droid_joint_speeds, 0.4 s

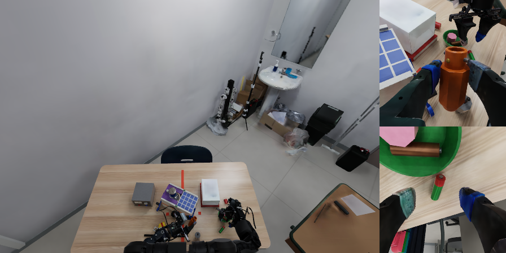R joints 21 45 -35 62 69 -31 -76, 215 -273 48, -20 13 -97, -54 -84 0, 48. L joints -1 -31 54 101 -24 -10 3, 202 -64 169, 42 -86 -29, -87 -48 15, 30. Camera -86 -20 1222, 70 -3 -71, -3 -100 2

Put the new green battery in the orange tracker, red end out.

[-0.18, -0.11, 0.27, -0.12, 0.19, -0.31, 0.22, 0.47, 0.00, 0.00, 0.00, 0.00, 0.00, 0.00, 0.00, 1.00]
